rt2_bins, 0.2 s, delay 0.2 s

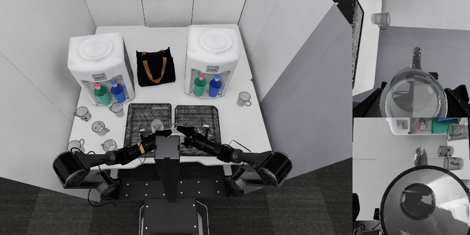R 195 -37 263, 45 89 0, -3 1 -100, 99. L 192 12 251, 45 -89 -5, 5 -3 100, 61. Camera -162 -4 1091, 47 -2 -88, -3 -100 1

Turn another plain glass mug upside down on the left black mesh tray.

0 154 103 126 107 107 102 0 139 149 124 151 105 143 203
